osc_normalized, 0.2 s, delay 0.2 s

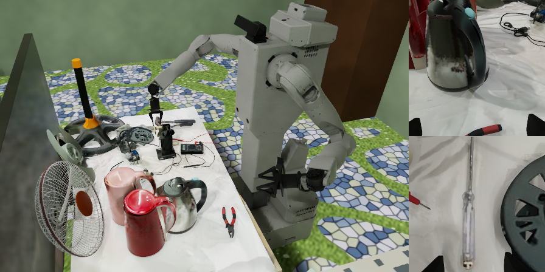R 514 -395 85, 8 53 -85, 99 -15 0, 40. L 265 449 256, 80 -54 -26, -56 -83 0, 69. Camera 793 1271 1131, -27 -78 -56, -94 33 0

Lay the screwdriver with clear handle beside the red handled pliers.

[0.002, 0.002, -0.001, 0.000, 0.000, 0.000, 0.10, 0.000, 0.000, 0.000, 0.000, 0.000, 0.000, -0.55]
